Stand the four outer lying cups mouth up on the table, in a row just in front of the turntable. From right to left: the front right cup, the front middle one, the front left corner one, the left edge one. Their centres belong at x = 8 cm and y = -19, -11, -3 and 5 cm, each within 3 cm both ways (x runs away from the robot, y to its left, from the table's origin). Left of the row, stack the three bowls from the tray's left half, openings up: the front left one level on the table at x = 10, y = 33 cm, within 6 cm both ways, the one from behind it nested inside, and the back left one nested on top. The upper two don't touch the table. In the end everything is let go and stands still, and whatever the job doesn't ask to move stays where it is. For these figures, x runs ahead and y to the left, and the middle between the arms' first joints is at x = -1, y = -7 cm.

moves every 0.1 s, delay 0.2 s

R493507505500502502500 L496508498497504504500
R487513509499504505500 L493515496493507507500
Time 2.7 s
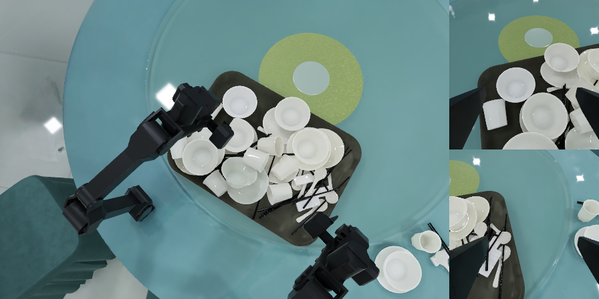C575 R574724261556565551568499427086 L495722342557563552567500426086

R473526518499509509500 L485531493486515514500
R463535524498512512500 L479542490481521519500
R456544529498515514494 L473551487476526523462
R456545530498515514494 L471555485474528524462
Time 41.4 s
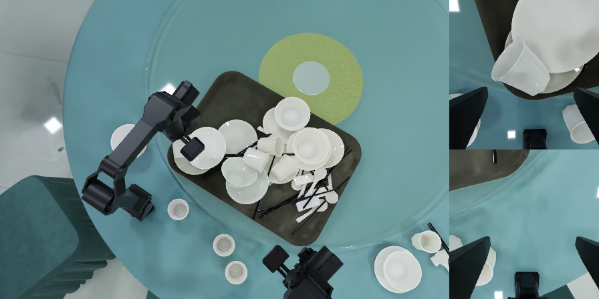C575 R541753232505600505570500429082 L462758329505599489577489437082

L499512510480465498500
L500508506486476498500
L501504502494490499500
L501501501498496500500
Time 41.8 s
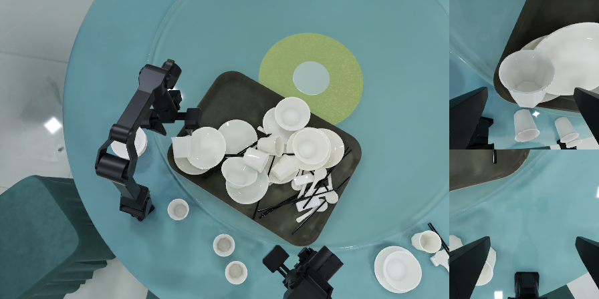C575 R541753232505600505570500429082 L461763335520592465597477495082

hold
hold
hold
hold
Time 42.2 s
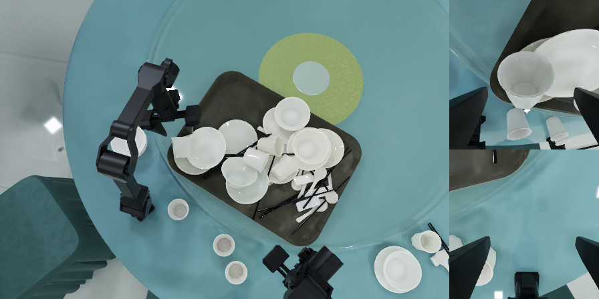C575 R541753232505600505570500429082 L461763336522590463597477501082

L501506496496501500500
L502512492493501501500
L502518487489502502500
L503520485488502502500
L503517487490503502500
L502514490492502502500
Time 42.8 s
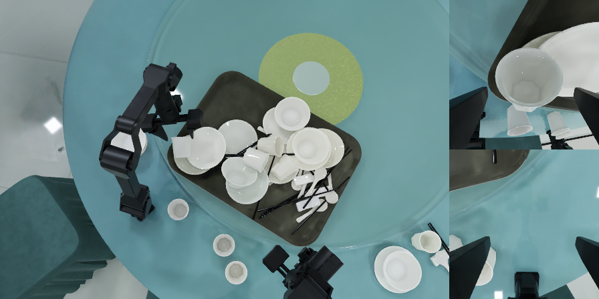C575 R541753232505600505570500429082 L461768332520586453598479502082

L502510493495502501500
L501508494497501501500
L501504497499500500463
L501501499499500500463
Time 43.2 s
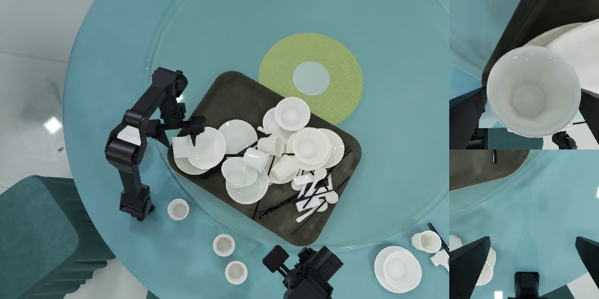C575 R541753232505600505570500429082 L462774328516581444598482501082

L500500500499500500478
L500500500500500500490
L500500500500500500491
L500500500500500500491
